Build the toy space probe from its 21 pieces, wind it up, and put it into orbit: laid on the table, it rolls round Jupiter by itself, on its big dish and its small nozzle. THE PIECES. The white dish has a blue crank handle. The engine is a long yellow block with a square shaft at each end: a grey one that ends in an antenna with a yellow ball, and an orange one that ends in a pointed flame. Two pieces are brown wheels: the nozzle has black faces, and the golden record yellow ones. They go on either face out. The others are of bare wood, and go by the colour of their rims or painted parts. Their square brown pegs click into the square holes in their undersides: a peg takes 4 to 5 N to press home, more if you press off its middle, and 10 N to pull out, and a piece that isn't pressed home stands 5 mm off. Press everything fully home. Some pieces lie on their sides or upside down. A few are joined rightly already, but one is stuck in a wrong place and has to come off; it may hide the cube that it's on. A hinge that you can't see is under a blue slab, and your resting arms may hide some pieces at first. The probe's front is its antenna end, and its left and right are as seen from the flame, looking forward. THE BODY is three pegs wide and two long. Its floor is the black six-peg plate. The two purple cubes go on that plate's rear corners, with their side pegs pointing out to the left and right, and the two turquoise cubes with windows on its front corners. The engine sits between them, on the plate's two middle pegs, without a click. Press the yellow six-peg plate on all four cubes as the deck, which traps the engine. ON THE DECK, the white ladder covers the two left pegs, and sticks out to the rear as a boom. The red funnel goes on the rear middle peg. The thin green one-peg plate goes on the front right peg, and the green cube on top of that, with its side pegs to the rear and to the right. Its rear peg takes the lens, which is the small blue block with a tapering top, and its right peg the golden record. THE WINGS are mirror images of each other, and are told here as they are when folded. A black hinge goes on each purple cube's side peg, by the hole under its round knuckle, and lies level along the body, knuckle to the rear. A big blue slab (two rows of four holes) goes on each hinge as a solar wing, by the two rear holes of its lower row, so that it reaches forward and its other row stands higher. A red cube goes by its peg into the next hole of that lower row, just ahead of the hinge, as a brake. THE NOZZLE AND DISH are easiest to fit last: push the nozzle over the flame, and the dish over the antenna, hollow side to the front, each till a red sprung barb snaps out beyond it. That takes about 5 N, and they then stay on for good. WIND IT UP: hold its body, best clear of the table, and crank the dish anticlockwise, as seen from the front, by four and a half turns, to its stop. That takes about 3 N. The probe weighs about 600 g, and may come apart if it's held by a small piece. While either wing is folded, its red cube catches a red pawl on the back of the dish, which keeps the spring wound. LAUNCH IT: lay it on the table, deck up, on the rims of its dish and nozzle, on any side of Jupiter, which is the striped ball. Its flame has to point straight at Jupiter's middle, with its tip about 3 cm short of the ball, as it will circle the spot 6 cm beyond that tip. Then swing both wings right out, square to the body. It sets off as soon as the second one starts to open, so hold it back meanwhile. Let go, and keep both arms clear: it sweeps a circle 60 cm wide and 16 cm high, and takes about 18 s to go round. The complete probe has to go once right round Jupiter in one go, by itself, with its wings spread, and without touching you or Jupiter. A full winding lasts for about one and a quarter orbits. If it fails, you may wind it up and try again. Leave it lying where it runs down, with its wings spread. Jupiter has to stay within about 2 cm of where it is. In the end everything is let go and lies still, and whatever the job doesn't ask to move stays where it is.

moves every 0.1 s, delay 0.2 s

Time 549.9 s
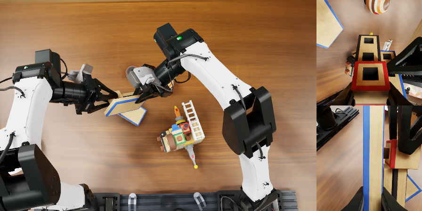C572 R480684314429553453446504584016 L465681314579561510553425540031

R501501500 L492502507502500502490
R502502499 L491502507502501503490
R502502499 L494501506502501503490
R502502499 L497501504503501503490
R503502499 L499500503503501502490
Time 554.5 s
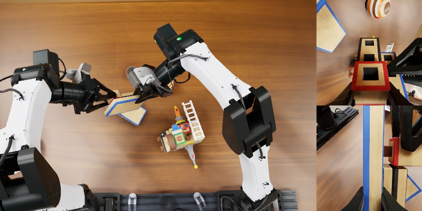C572 R480684314429553453447503584016 L464682315577563513556425536031

L502503500
L502500500500501500490
hold
L502498500
L502498500
L502499500
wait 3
R499500502502500500490
R497500504503500501490
R496500506504500502490
R496500507505500503490
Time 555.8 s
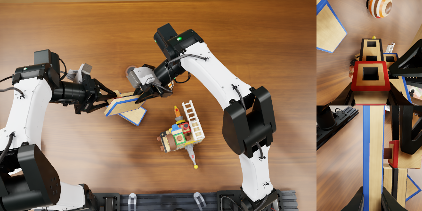C572 R480684315429553454447502584016 L464683315577563512555425537031

R498501507504500501490
R498502506504500500490
R499503507505500499490
R499503507505500499490
R500504507505500498490
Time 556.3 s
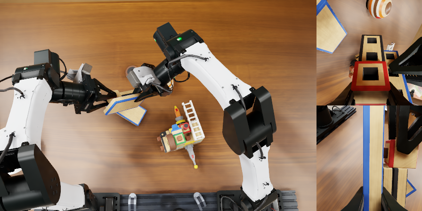C572 R479685316429554455447499585016 L464683315577563512555425536031

R500505507505500498490
R499503506504500499490
R498501505503500500490
R498501505503500500490
R498501506503500500490
R498501506503500500490
R498501506503500500490
R498501506503500500490
R498501506503500500490
R498501505
R498501505
R499501505
R499501504
R499501503 L501500498
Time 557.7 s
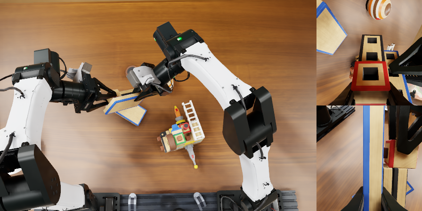C572 R479684316429555456447498584016 L464682316576563513556425535031

R499502502 L501500498
R499502502 L501500497
R499501502 L501500498
R499501501 L501500498
R499501501 L501500498
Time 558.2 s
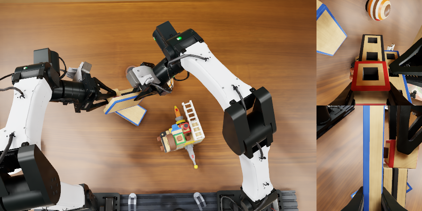C572 R479684317429556457446497584016 L464682316576564513556425535031

L501500498
L501500498
L501500498
L501500498
L501500498
L501500498
L501500498
R499500500499501501490
R499499500 L501500498
R499499500498501501490 L501500498
L502500498
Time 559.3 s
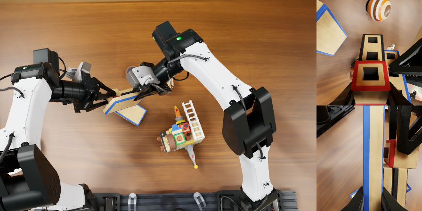C572 R479685317429556457446495584016 L464682316576564514556425535031

L502500498
R500498499498501502490 L502500498
R499498499498501502490 L502500498
R500499499 L503500498
L503500498
L503500498
L503500498
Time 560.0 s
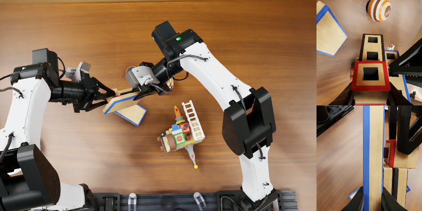C572 R478684317429556457446495584016 L463682316576563514556425536031

L503500498
L503500498
L503500498
L503500498
L503500498
L503500498
R501499499497501501490 L503500498
L503500498
L503500498
L503500498
L503500498
L499501500
R501500499498500500490 L495501503500500500490
L493501505
R502501501 L493502507
R502502501501501499490 L493503508501500501490
R502502501 L492503508
R503502500 L495502506
R504502498 L499502503
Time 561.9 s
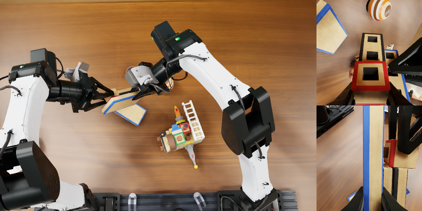C572 R477684317428554457446493584016 L462682317577562513555425537031

R504502498 L501502502
R504502498 L501502502
R504502498 L501502501
R504502498 L501502501
R504502498 L500502501
R503500498 L500502501
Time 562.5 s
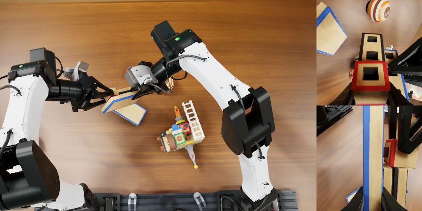C572 R477685317428555458446494584016 L462682317577562513555425537031

R502499498 L499502501
R502499498 L499502501
R501498498 L498502501
R501497499 L498501501
R500497499 L498501500
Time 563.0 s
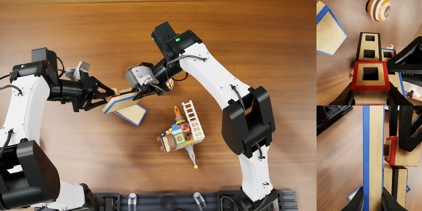C572 R478686317428555457446495584016 L463682317577563513555425537031

R500498499 L498501500
L497502500
L498503500
L498502500
R499498499 L498502500
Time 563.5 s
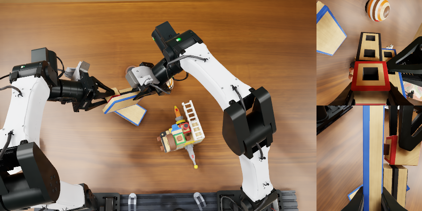C572 R478685317429556458447495584016 L463682317577563514555425536031

R499498499 L498502500
R499498499 L495499506501500499490
R499498499 L492498511502500498490
R499498499 L492498513503500498490
R499498499 L492493509508500496490
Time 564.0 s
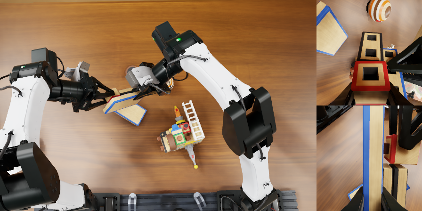C572 R478686317429556458447495584016 L463682317576563513556425536031

R499498499 L492487506514500494490
R499498499 L496488504512500495490
R499498499 L502493503509501497490
R499498499 L505497504506501498490
R499498499 L505499503503501499490
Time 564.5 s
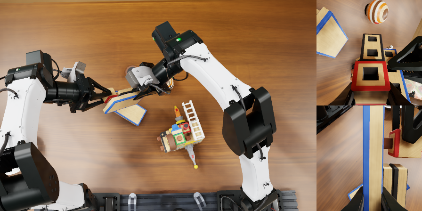C572 R478686317429556458447495584016 L461682317577561518554422531031

R499498499 L504498502
L503496502
L502496503
L502496503
L502496503
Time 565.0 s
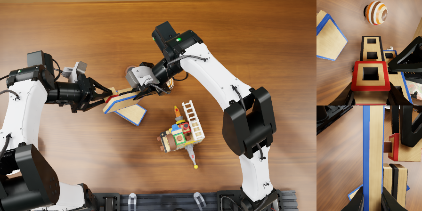C572 R478685317428556458447495584016 L461682317577561518555422530031

L501496502
L501497502
L501497502
L501497502
L501498501
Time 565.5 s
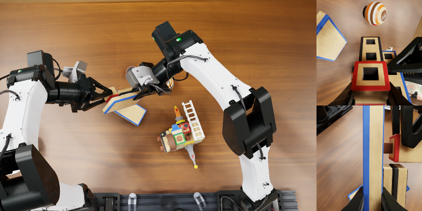C572 R478685317428556458447495584016 L461682317577561519555422529031

hold
hold
hold
hold
hold
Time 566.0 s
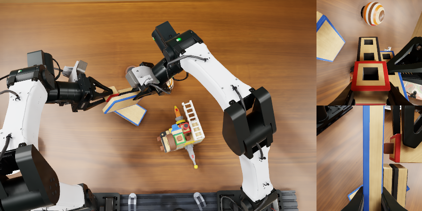C572 R478685317428556458447495584016 L462682318578560519554421529031

L500500500
L501500499
hold
L501501498
L502502498
L502503498500500501490
L502504498
L502505497
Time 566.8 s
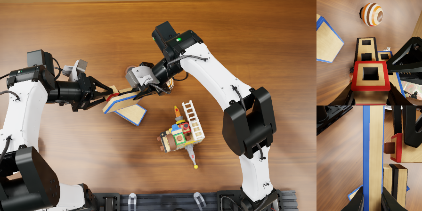C572 R478685317428556458447495584016 L462681318578560520554421527031

L501506497498500502490
L501506497497500502490
L500506497498499502490
L499506497
L499506497498499502490
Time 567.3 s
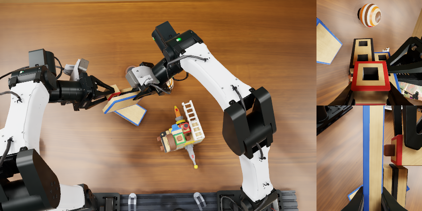C572 R478685317428556458447495584016 L463681318577560521555420526031

L499507496497500502490
L498507497497500502490
L498505498
L499504498
L500504499
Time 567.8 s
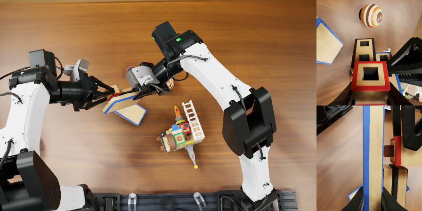C572 R478685317428556458447495584016 L463681318576561521556421527031

L500503499
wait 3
L500503499
L501505497498500499490
L501504497
L500502499
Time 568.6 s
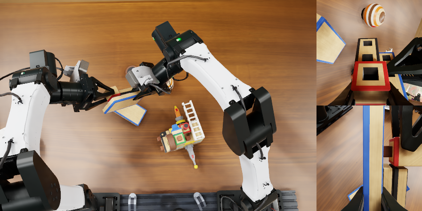C572 R478685317428556458447495584016 L463682317576562520556422528031

hold
hold
hold
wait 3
R499500502501499500490
R499500503502499501490
